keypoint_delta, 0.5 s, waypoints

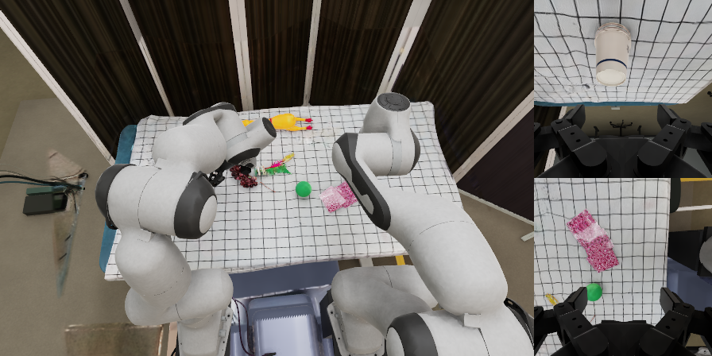R 258 870 486, -1 100 -1, 2 -1 -100, 85. L -238 1007 583, -71 70 -6, 8 -1 -100, 85. Camera 1184, -2 87 49, 100 2 0

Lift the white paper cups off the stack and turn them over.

L498566520476469495473468495
